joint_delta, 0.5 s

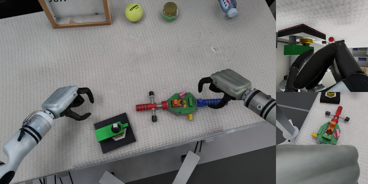R joints 18 -73 16 -106 -70 40 -20, 322 -204 60, -19 67 -72, 96 27 0, 47, tips -19 91 117, -33 130 136, -29 87 77, -41 86 60, -60 81 54. L joints -37 -80 -7 -78 98 41 -35, 370 163 64, -33 -80 -50, 92 -38 1, 32, tips 18 93 114, 42 119 139, 36 84 80, 49 85 63, 64 81 53. Camera 154 62 770, 31 -8 -95, -22 -98 0

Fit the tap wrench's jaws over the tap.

R474448493484585571410499t500500500i500499500 L495493504516507504488508t500500500i500500500l500500500
